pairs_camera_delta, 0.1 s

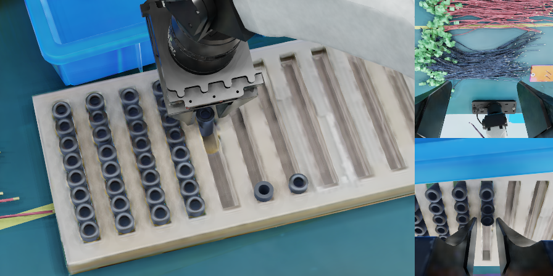R -4 -29 908, -9 18 98, 97 -21 12, 25. L -418 59 541, -16 1 99, 95 -27 15, 87. Camera 821, 1 -49 -87

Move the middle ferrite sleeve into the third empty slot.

R: position x=+0 y=+0 z=+0 rotation rx=+0.0 ry=+0.1 rz=+0.0 grip=-2 | L: position x=+0 y=+0 z=+0
